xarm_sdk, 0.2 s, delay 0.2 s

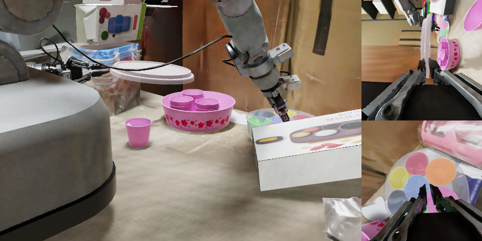R 606 -281 58, 51 -16 -84, -59 -78 -22, 12. L 278 149 207, 77 -64 5, 3 -4 -100, 9. Camera -413 -821 451, 68 66 -33, 69 -72 0
right.set_servo_cartesian([606.1, -281.3, 57.7, -165.7, -29.4, -44.5])
right.set_gripper_position(103)
left.set_servo_cartesian([278.3, 149.2, 206.6, -87.0, -0.5, -130.0])
left.set_gripper_position(78)

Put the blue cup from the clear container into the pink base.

right.set_servo_cartesian([604.9, -281.6, 57.4, -166.3, -29.3, -44.6])
right.set_gripper_position(0)
left.set_servo_cartesian([278.1, 149.3, 206.4, -86.9, -0.5, -130.0])
left.set_gripper_position(0)
